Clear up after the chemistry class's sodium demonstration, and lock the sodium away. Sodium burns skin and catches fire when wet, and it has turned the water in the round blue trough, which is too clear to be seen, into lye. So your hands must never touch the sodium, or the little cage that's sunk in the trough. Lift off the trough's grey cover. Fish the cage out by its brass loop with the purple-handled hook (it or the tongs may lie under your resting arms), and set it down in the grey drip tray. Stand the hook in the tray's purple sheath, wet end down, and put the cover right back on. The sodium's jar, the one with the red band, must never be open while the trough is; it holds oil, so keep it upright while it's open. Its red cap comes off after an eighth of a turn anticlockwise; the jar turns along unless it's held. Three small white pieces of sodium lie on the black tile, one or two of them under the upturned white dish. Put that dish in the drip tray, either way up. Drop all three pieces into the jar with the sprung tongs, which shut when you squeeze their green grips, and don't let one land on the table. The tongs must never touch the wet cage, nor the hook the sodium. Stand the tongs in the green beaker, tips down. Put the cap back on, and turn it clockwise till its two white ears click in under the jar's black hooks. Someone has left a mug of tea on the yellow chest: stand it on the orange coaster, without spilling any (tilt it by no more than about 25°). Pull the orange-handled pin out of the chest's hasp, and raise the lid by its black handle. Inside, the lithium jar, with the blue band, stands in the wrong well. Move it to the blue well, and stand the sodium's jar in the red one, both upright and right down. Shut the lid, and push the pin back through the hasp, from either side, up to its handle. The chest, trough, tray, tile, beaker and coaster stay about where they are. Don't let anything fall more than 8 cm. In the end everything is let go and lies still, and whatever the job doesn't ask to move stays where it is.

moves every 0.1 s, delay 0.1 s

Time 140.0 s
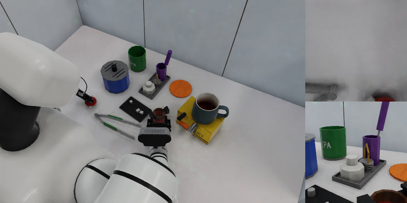C554 R507703381503534594600500497047e516637267 L437702401526591531422501563020e364614372

L500500500500500500518
L500500500500500500518
L500500500500500500514
hold
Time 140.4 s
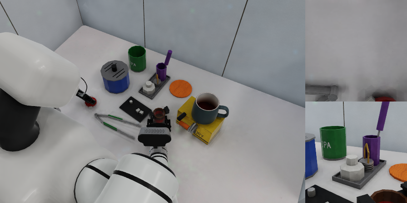C554 R507703381503534594600500497047e516637267 L437702401526591531422501563035e364614372

hold
hold
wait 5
L499487498499499500526
L498473497498498500526
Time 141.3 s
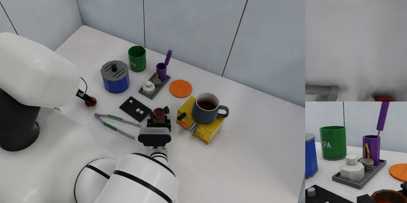C554 R507703381503534594600500497047e516637267 L437701401526592531422501562041e364614372

L500477496495494499516
L501488495491489498500
L503494494489487498500
L503496494488486498500
